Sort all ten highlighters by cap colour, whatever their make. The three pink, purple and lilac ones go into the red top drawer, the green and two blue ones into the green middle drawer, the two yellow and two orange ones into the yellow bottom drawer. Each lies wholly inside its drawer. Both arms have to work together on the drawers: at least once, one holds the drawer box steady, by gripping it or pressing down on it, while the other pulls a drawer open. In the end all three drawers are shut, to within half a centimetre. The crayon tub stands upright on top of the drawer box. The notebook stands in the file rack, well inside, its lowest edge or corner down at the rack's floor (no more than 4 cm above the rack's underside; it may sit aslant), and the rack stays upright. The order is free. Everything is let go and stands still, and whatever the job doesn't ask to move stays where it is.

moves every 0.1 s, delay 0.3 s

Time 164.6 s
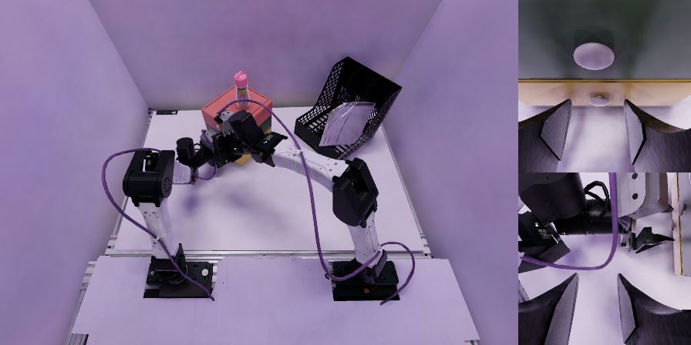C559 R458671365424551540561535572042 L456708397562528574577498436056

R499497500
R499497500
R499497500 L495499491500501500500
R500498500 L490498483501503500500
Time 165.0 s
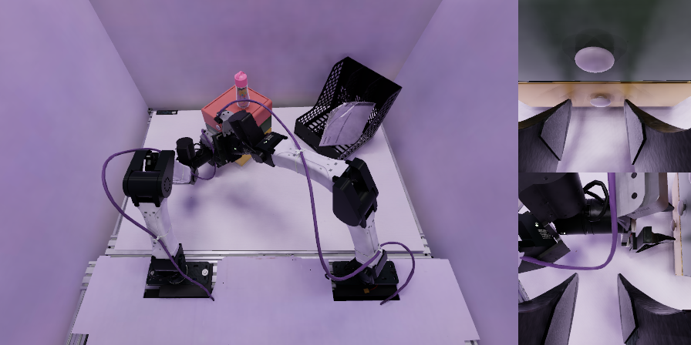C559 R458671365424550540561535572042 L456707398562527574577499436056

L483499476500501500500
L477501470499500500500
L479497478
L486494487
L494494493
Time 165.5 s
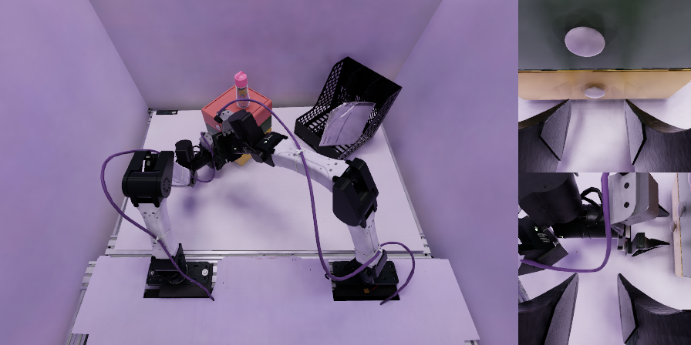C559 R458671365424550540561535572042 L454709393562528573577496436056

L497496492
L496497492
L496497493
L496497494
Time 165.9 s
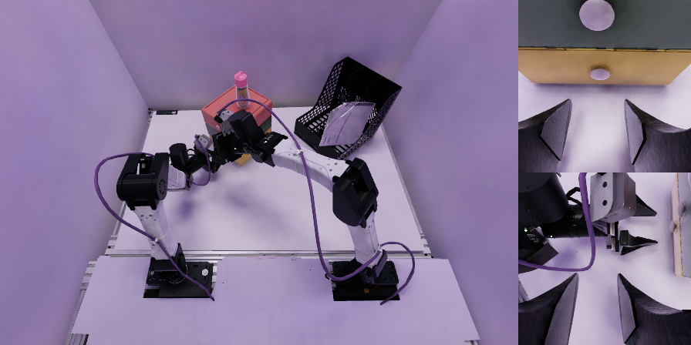C559 R458671365424550540561535572042 L452708391562527574577497437056

L496499496
L498502497
L499504498
L500504499
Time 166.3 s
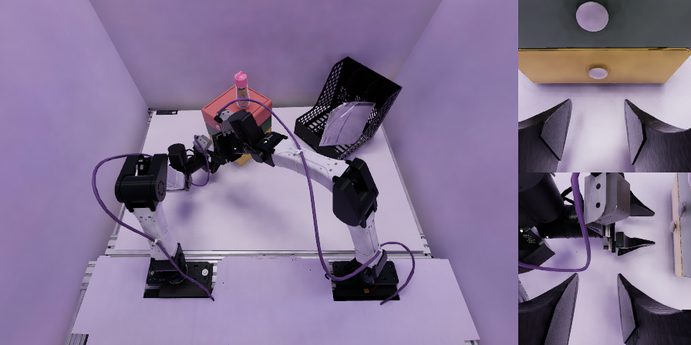C559 R458671365424550540561535572042 L451706390562526574577499436056

L500503499
L500503499
L500503499
L500503499
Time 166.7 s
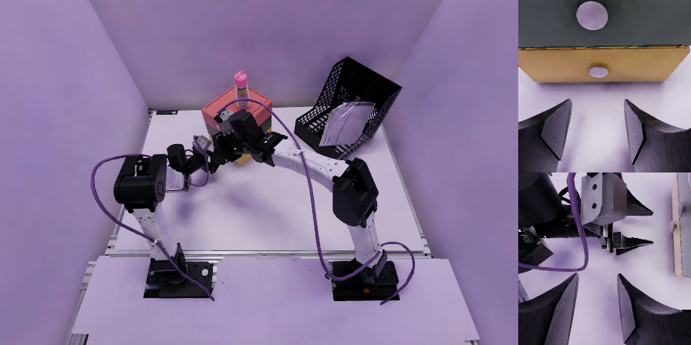C559 R458671365424550540561535572042 L451707390562526574577499436056

L500502500
hold
hold
hold
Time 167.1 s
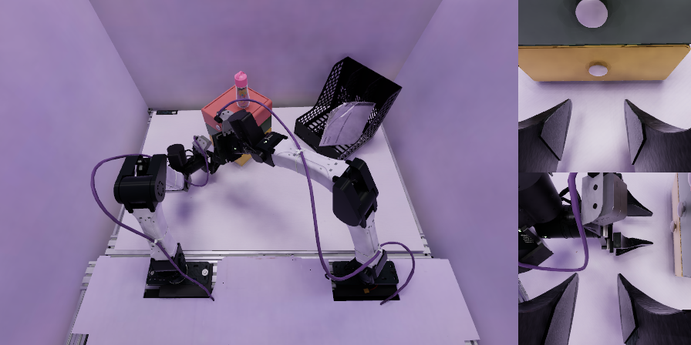C559 R458671365424550540561535572042 L451707390562527573577498436056

hold
hold
hold
hold
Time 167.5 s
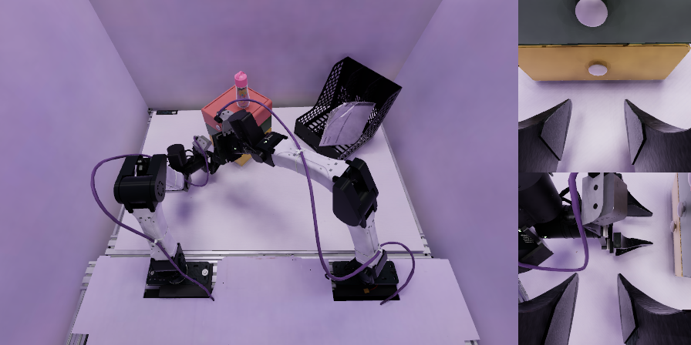C559 R458671365424550540561535572042 L451707390562527573577498436056

hold
hold
hold
hold
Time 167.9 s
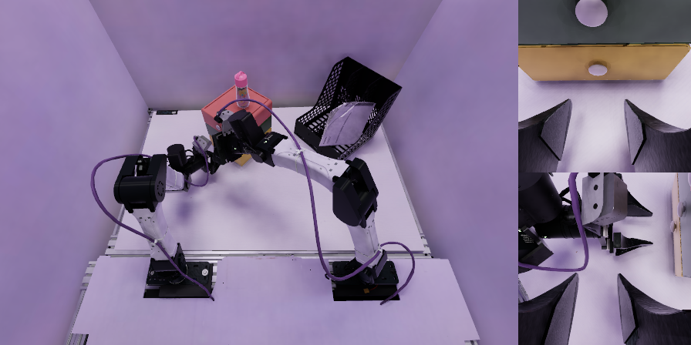C559 R458671365424550540561535572042 L451707390562527573577498436056

hold
hold
hold
hold
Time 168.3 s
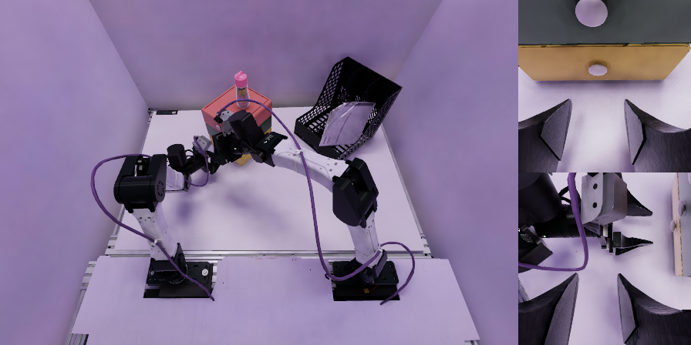C559 R458671365424550540561535572042 L451707390562527573577498436056

done
